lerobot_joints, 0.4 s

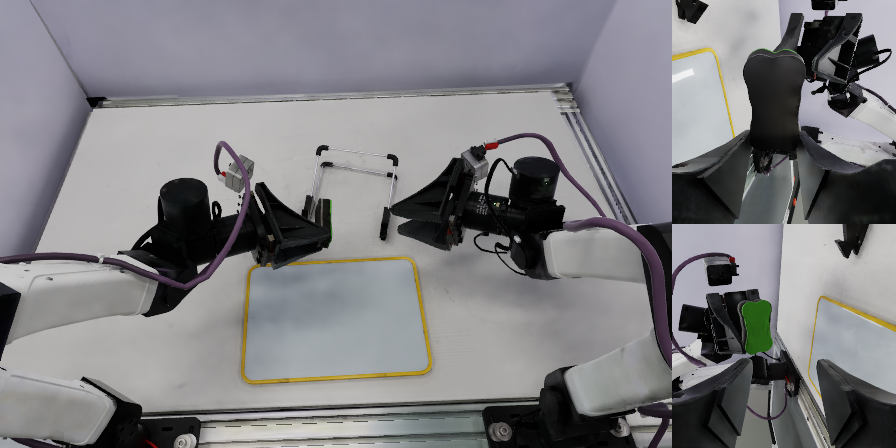R joints 7 84 27 38 -55 63, 286 -109 148, 43 88 -19, 9 -25 -96, 52. L joints -29 81 27 37 36 -70, 250 27 158, 40 -89 -22, -7 -27 96, 35. Camera -125 -4 719, 58 0 -82, -3 -100 -2
{"right_j1.pos": 6.8, "right_j2.pos": 84.5, "right_j3.pos": 26.9, "right_j4.pos": 38.4, "right_j5.pos": -55.0, "right_j6.pos": 63.5, "right_grip.pos": 63, "left_j1.pos": -28.9, "left_j2.pos": 80.8, "left_j3.pos": 27.1, "left_j4.pos": 37.4, "left_j5.pos": 35.9, "left_j6.pos": -70.0, "left_grip.pos": 43}

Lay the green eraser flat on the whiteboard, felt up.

{"right_j1.pos": -7.1, "right_j2.pos": 70.0, "right_j3.pos": 42.0, "right_j4.pos": -26.1, "right_j5.pos": -43.1, "right_j6.pos": 14.2, "right_grip.pos": 63, "left_j1.pos": -38.3, "left_j2.pos": 71.3, "left_j3.pos": 39.2, "left_j4.pos": -18.2, "left_j5.pos": 11.7, "left_j6.pos": -50.9, "left_grip.pos": 0}
